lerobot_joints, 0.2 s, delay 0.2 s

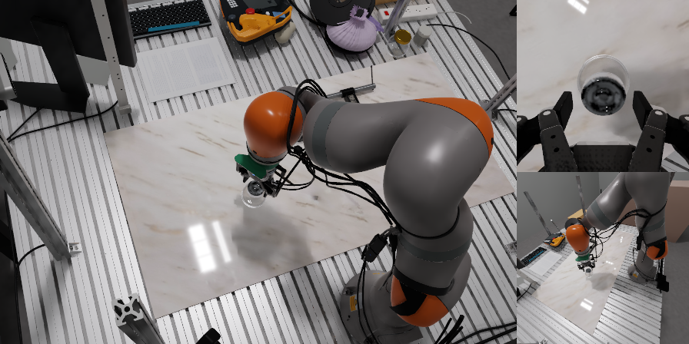R joints 31 26 -2 -104 -1 50 87, 422 236 89, 1 0 -100, -83 -56 0, 70. Camera -64 549 1348, 38 -24 -90, -33 -94 11
{"j1.pos": 31.1, "j2.pos": 26.0, "j3.pos": -1.5, "j4.pos": -104.1, "j5.pos": -0.8, "j6.pos": 49.5, "j7.pos": 87.3, "grip.pos": 79}

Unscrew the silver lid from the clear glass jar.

{"j1.pos": 31.7, "j2.pos": 26.4, "j3.pos": -2.3, "j4.pos": -104.2, "j5.pos": -0.4, "j6.pos": 49.1, "j7.pos": 90.8, "grip.pos": 70}
